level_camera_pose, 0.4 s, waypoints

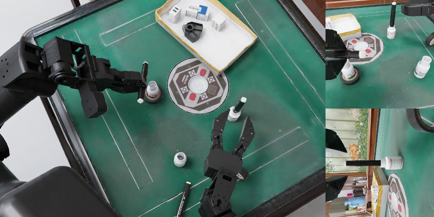R 193 813 248, 36 26 90, -93 0 37, 46. L -64 817 344, 65 74 17, -70 68 -22, 16. Camera 968, 0 95 32, 100 0 0
R548703312536526590407500537046 L484704336565574517430568478016

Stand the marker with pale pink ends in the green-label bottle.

L487697343575565512458561432000
